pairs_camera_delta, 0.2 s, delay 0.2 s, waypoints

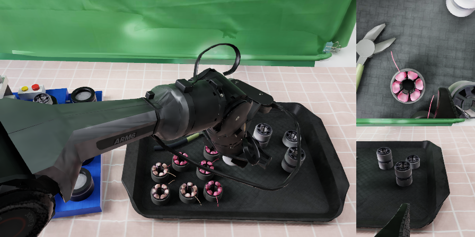R 313 150 393, -3 -49 87, 100 0 4, 100. L 105 61 561, 25 38 89, 77 48 -42, 35. Camera 521, 2 -68 -73

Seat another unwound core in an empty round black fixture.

R: position x=+0 y=+0 z=+0 rotation rx=+0.1 ry=+0.0 rz=+0.0 | L: position x=-139 y=-15 z=-31 rotation rx=+2.3 ry=-15.4 rz=-17.6 grip=-10
